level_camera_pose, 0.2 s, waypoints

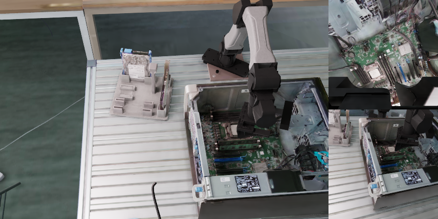R 256 1011 673, 13 99 -4, -34 0 -94, 65. Camera 1119, 0 80 59, 100 0 0
R564753418513599496466500406065

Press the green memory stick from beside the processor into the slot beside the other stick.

R563752420511599494444501417066
